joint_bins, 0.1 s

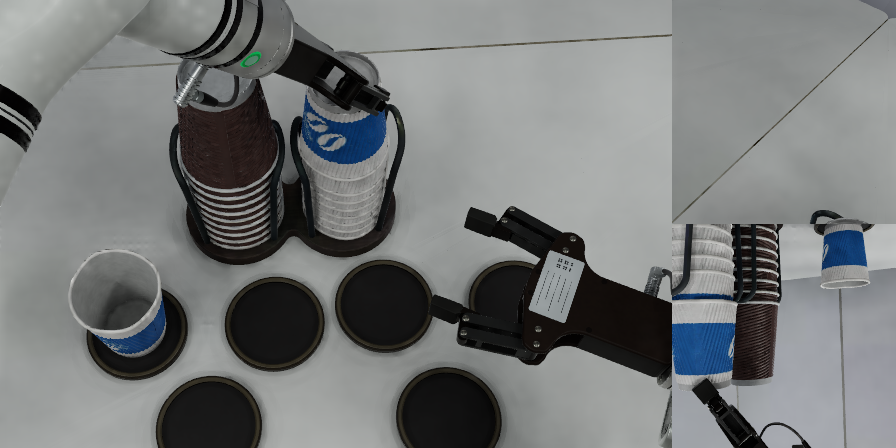R joints 8 90 -128 -75 -13 -49 227, 354 -52 248, 47 88 0, -88 47 0, 63. L joints -70 -105 86 48 128 72 -156, 536 14 227, 37 -45 -82, -76 -65 1, 55. Camera 110 57 782, 47 -4 -88, -8 -100 0

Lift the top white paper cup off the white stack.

128 128 128 128 128 128 128 255 122 135 126 135 126 140 120 205
